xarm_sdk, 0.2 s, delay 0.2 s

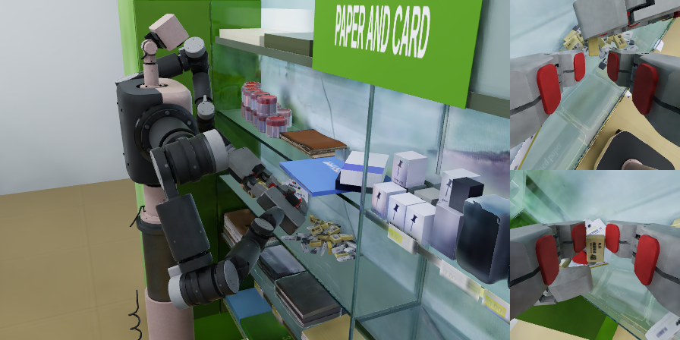R 450 -44 115, 62 75 -21, 49 -58 -65, 25. L 414 -27 85, 47 -69 -56, -82 -58 3, 36. Camera -225 -1331 744, 35 87 -34, 93 -38 0
right.set_servo_cartesian([449.7, -43.8, 114.7, -108.1, -47.1, -26.0])
right.set_gripper_position(200)
left.set_servo_cartesian([414.1, -27.1, 84.8, 177.3, -56.0, -52.6])
left.set_gripper_position(292)

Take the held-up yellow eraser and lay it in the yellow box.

right.set_servo_cartesian([446.6, -41.2, 112.6, -108.0, -47.1, -26.2])
right.set_gripper_position(197)
left.set_servo_cartesian([419.5, -29.8, 80.0, 177.3, -56.1, -52.3])
left.set_gripper_position(306)
